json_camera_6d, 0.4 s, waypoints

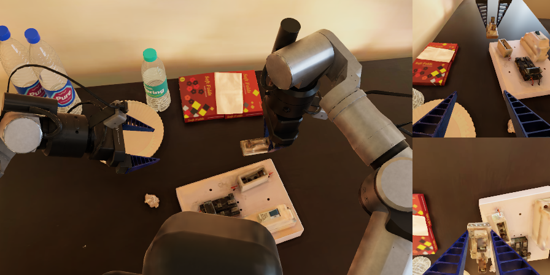R 142 11 994, -3 50 86, 17 86 -49, 36. L -118 15 978, 87 8 48, 20 85 -49, 77. Camera 994, 0 -49 -87
{"right": {"position": [0.142, 0.011, 0.994], "rotation": [0.986, -0.127, 0.112, 0.166, 0.856, -0.490], "gripper": 0.036}, "left": {"position": [-0.118, 0.015, 0.978], "rotation": [0.446, -0.528, -0.723, 0.200, 0.846, -0.494], "gripper": 0.077}}

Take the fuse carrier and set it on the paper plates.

{"right": {"position": [0.080, 0.008, 0.988], "rotation": [0.995, -0.071, 0.075, 0.099, 0.867, -0.489], "gripper": 0.000}, "left": {"position": [-0.075, 0.010, 0.979], "rotation": [0.439, -0.474, -0.763, 0.072, 0.865, -0.496], "gripper": 0.076}}
